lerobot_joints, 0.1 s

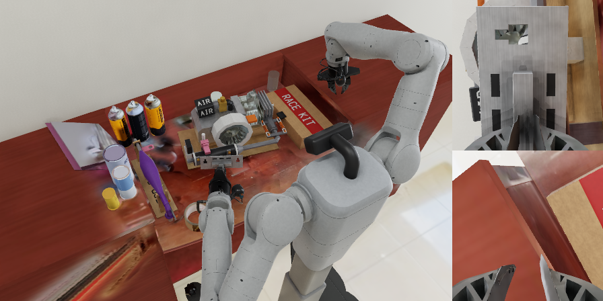R joints -114 63 94 -91 26 -47 64, 399 -382 228, -7 -26 -96, 52 82 -26, 24. L joints 136 -42 -98 -136 51 -2 -2, 371 148 129, 85 -50 -15, -14 7 -99, 12. Camera -363 525 1178, 57 -31 -76, -48 -88 0
{"right_j1.pos": -114.4, "right_j2.pos": 63.4, "right_j3.pos": 93.8, "right_j4.pos": -90.6, "right_j5.pos": 25.8, "right_j6.pos": -46.9, "right_j7.pos": 63.5, "right_grip.pos": 29, "left_j1.pos": 136.0, "left_j2.pos": -41.9, "left_j3.pos": -97.8, "left_j4.pos": -135.6, "left_j5.pos": 51.2, "left_j6.pos": -2.3, "left_j7.pos": -1.8, "left_grip.pos": 14}

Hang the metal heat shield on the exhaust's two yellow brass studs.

{"right_j1.pos": -114.4, "right_j2.pos": 63.4, "right_j3.pos": 93.8, "right_j4.pos": -90.6, "right_j5.pos": 25.8, "right_j6.pos": -46.9, "right_j7.pos": 63.5, "right_grip.pos": 30, "left_j1.pos": 130.0, "left_j2.pos": -51.6, "left_j3.pos": -88.1, "left_j4.pos": -129.4, "left_j5.pos": 61.7, "left_j6.pos": 4.1, "left_j7.pos": 6.6, "left_grip.pos": 0}
